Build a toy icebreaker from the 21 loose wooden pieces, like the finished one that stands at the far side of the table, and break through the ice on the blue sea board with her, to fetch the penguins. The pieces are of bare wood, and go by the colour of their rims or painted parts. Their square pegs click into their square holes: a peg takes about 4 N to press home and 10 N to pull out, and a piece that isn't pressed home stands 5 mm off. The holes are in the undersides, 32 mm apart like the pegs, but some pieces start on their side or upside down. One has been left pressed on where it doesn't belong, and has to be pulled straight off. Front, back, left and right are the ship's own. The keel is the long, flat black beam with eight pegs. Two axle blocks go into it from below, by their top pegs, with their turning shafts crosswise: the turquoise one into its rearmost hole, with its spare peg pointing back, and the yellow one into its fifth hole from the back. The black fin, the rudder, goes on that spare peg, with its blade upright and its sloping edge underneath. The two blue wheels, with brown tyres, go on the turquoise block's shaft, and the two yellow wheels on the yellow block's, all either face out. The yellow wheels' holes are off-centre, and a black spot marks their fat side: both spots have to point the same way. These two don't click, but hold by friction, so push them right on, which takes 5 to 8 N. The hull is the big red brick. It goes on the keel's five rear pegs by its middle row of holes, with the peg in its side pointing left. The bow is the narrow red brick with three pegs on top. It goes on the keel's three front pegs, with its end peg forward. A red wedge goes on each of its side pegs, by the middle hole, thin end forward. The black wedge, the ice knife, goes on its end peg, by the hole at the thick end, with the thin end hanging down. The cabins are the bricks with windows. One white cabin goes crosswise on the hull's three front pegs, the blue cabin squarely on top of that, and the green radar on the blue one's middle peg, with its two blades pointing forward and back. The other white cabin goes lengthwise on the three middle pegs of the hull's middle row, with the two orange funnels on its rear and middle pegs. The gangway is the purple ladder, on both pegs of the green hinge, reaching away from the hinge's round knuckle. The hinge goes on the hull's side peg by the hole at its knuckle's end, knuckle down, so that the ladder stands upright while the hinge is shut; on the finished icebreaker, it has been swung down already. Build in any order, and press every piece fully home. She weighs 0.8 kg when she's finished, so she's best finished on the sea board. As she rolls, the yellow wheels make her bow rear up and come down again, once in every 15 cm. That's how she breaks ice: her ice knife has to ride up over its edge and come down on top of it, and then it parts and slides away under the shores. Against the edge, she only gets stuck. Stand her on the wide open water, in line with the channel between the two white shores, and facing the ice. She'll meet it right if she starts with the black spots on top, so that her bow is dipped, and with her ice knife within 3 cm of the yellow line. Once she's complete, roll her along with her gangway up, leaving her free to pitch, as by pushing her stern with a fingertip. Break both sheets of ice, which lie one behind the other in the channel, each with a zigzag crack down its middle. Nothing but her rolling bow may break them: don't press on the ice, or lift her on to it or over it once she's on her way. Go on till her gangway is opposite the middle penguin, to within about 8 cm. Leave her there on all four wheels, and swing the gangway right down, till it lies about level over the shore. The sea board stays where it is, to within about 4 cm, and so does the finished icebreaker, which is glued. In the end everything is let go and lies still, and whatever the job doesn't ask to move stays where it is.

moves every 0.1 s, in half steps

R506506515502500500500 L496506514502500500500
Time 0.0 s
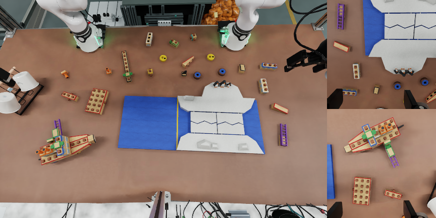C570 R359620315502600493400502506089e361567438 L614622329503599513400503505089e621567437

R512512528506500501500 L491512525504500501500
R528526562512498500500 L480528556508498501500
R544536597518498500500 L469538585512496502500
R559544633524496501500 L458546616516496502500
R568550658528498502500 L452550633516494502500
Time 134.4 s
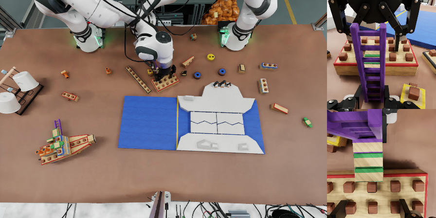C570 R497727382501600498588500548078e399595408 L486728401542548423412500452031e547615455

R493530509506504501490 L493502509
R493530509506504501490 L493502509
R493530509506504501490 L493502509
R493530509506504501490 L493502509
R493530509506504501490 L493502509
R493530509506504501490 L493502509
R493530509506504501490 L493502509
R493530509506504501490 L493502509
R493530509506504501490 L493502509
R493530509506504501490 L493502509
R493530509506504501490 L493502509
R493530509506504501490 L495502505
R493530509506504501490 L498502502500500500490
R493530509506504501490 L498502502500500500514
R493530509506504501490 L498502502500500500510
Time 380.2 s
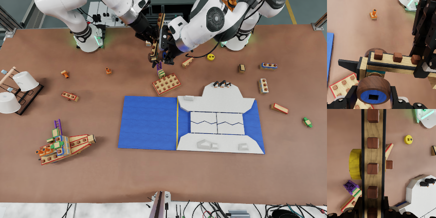C570 R487664401550587504586452482032e368566471 L495666382453583529510472595051e605568442

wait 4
L498502502
L496502503
L494504503
L492506503
L490508503
L486508500
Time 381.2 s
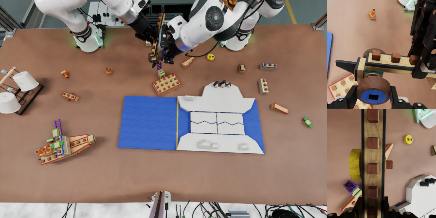C570 R487664401550587504586452482032e368566471 L494666383453583530510472595051e605568443

L484510500
L482512498
L482512498
L484510496
L484510496
L484510496
L484510496
L484510496
L486510496
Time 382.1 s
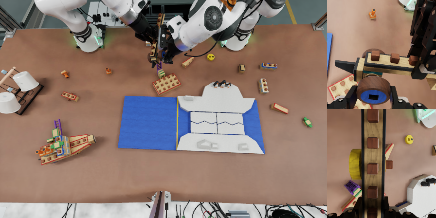C570 R486665401549587504586452481032e368566471 L493667383453583529510472596051e605568443

R504498501 L486508496
R506496499 L488504496
R508494499 L490502497
R508492499 L492500497
R510490499 L492498497
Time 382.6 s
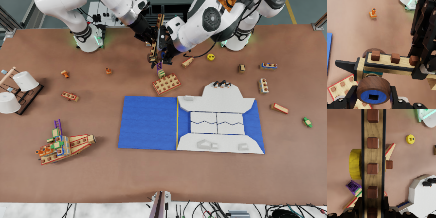C570 R486666401549587504586453481032e368566471 L493668383453584529510472596051e604568442

R510490499 L492498497
R510490499 L492498497
R510490499 L492498497
R510490499 L492498497
R510490499 L492498497
R510490499 L494498497
R510490499 L494498497
R510490499 L492498497
R510490499 L501494496
R510490499 L509492495
R510490499 L515488494
R508492501 L519486496
R506496499 L522484501
L520484505
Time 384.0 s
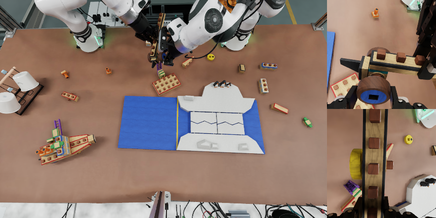C570 R487664401549587504586452481032e368566471 L494668381453584529509472596051e604568442

L523482507
L529478508
L529478508
R500504502 L529480510
R498506502 L527482510
